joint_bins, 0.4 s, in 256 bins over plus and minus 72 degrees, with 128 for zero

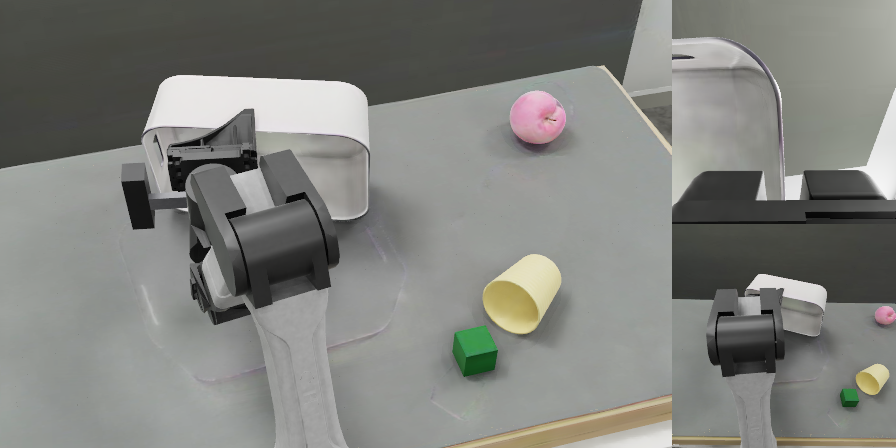R joints -15 111 43 79 17 -93, 445 -209 202, 84 -51 18, -15 9 98, 2. Camera -399 288 971, 58 -43 -70, -60 -80 0

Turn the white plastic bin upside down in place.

134 123 113 138 134 127 0
